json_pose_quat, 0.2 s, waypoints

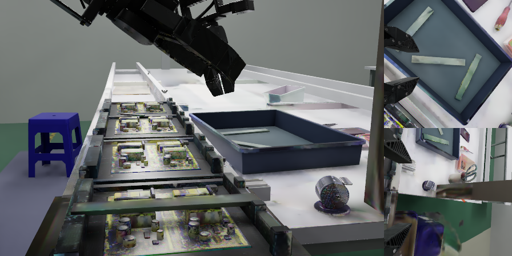R 374 -235 209, 81 9 -58, 12 -99 2, 108. L 485 239 136, 23 -19 -96, -68 -74 -2, 53. Camera 237 -718 254, 17 96 -21, 98 -18 0
{"right": {"position": [0.374, -0.235, 0.209], "rotation": [0.020, -0.887, -0.058, -0.457], "gripper": 0.108}, "left": {"position": [0.485, 0.239, 0.136], "rotation": [0.046, 0.921, -0.360, 0.141], "gripper": 0.053}}

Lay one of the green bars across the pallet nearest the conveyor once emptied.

{"left": {"position": [0.502, 0.233, 0.126], "rotation": [0.041, 0.919, -0.373, 0.121], "gripper": 0.050}}
